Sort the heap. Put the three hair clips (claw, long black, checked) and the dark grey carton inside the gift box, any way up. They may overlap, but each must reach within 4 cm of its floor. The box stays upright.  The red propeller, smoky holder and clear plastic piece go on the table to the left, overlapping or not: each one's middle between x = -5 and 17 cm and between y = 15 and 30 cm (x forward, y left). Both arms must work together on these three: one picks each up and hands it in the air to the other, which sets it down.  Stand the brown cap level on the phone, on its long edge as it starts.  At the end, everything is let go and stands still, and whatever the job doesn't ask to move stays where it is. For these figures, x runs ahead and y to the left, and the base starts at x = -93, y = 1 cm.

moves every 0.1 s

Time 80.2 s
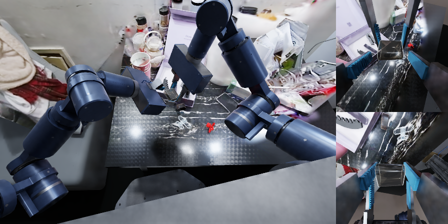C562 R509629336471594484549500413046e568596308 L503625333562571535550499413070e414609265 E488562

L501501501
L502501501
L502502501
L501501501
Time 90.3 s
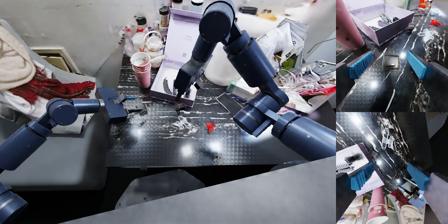C562 R516636338480597489442479422062e576598310 L468661346572557540549499413066e381617252 E488562

R513565485504516485500e510527481
R512565479505514486500e511528478
R511559475505511489500e509525479
R508546475504508492500e508520482
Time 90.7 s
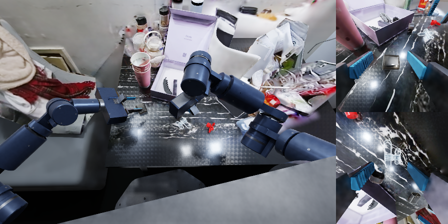C562 R521662329498600499424497435062e580608302 L468661346572557540549499413066e381617252 E488562

R505527484502504495500e504511489
R502509494e501504496
R501502499
hold
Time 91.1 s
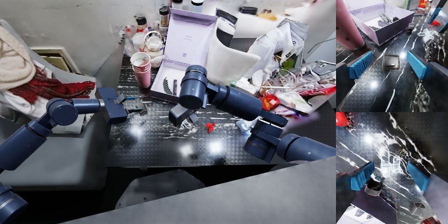C562 R522667326501600500423500436062e581611299 L468661346572557540549499413066e381617252 E488562

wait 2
R501505500
R502510499500499500500
R501512499
R500513500
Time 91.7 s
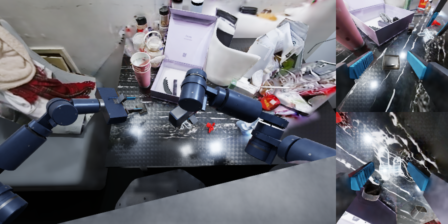C562 R522671326500600500423500436062e582612298 L468661346572557540549499413066e381617252 E488562

R500512500
R501512500
R501510500
R500507500
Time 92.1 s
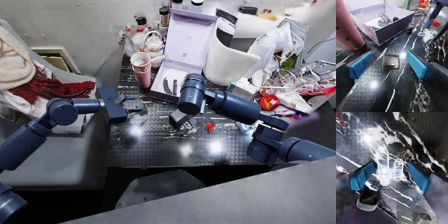C562 R522675326500600500423500436062e583613297 L468661346572557540549499413066e381617252 E488562

R500503500500500500495
R500500500500500500495
R500500500500500500490
R500500500500500500490
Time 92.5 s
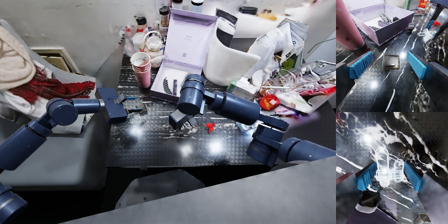C562 R522676326500600500423500436049e583613297 L468661346572557540549499413066e381617252 E488562

R500500500500500500490
R500500500500500500490
R500500500500500500490
R501500500500500500495
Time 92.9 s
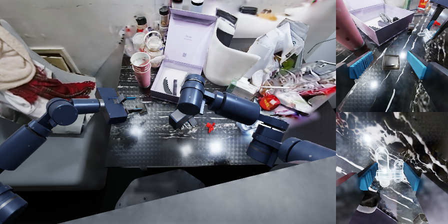C562 R522676326500600500423500436046e583613297 L468661346572557540549499413066e381617252 E488562

R501500500500500500495
R500494500500500500495
R500488500500500500505
R500492500
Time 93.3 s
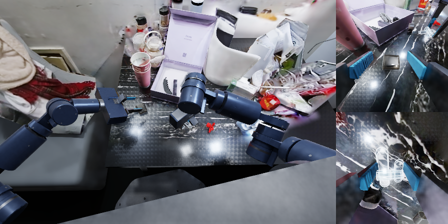C562 R523674326501600500423501436046e583613298 L468661346572557540549499413066e381617252 E488562

R500492500
R500487500
R499491500
R499492500
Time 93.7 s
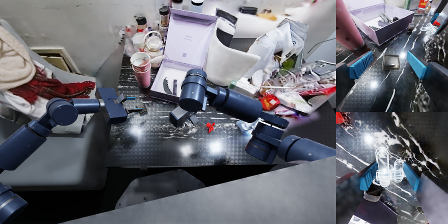C562 R523670326501600500423501436046e582612299 L468661346572557540549499413066e381617252 E488562

R500488500
R500491500
R500491500
R500488500
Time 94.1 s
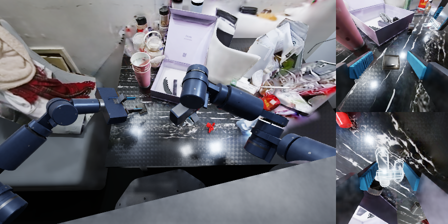C562 R523665326501600500423501436046e582611300 L468661346572557540549499413066e381617252 E488562

R500492500
R500497500500479500500
R500499500500458500500
R500500500500455500500
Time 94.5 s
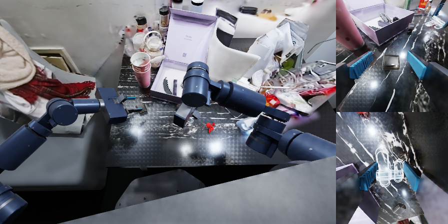C562 R522664326500600500456500410046e583608303 L468661346572557540549499413066e381617252 E488562

R500500500500455500500
R500499501500456500500
R501499501500456500500
R501500501501476500500
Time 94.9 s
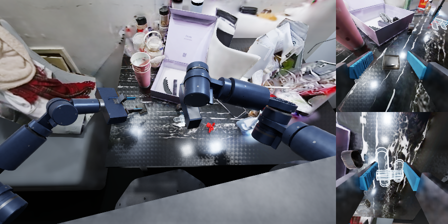C562 R523664326500600500520500402046e586604308 L468661346572557540549499413066e381617252 E488562

R500500501501497500500
hold
hold
hold
R492494505497499505500e503498503
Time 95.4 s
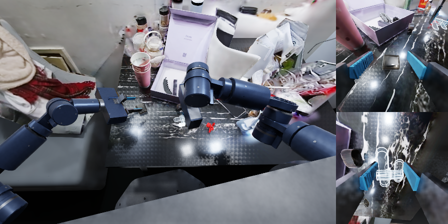C562 R522663326499600499522500402046e587603308 L468661346572557540549499413066e381617252 E488562

R473480518493497518500e509494507
R460465530493497528500e515492509
R468467527497499524500e513494507
R487484512499500510500e506498502
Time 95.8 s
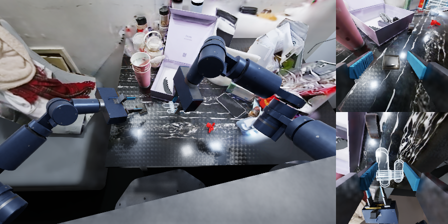C562 R509652336468595492525500403046e591601311 L468661346572557540549499413066e381617252 E488562

R498497503
hold
hold
hold
L524489493498505502500e511494513
